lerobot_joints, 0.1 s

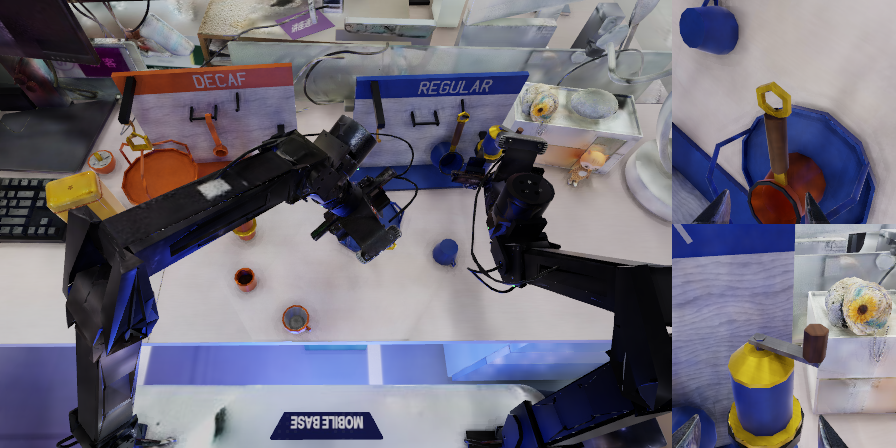R joints 3 97 39 50 13 2, 465 -310 150, 97 -17 -16, -17 -99 0, 54. L joints -43 120 103 -46 14 105, 342 -75 114, 12 -49 -86, -47 74 -48, 37. Camera 0 -5 716, 48 -2 -88, 1 -100 2
{"right_j1.pos": 3.5, "right_j2.pos": 97.0, "right_j3.pos": 38.7, "right_j4.pos": 50.4, "right_j5.pos": 13.3, "right_j6.pos": 2.4, "right_grip.pos": 62, "left_j1.pos": -43.0, "left_j2.pos": 119.7, "left_j3.pos": 102.9, "left_j4.pos": -45.6, "left_j5.pos": 14.0, "left_j6.pos": 104.6, "left_grip.pos": 42}

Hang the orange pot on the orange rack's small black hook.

{"right_j1.pos": 3.5, "right_j2.pos": 97.0, "right_j3.pos": 38.7, "right_j4.pos": 50.4, "right_j5.pos": 13.3, "right_j6.pos": 2.4, "right_grip.pos": 63, "left_j1.pos": -43.5, "left_j2.pos": 122.0, "left_j3.pos": 102.5, "left_j4.pos": -43.4, "left_j5.pos": 13.8, "left_j6.pos": 103.9, "left_grip.pos": 42}
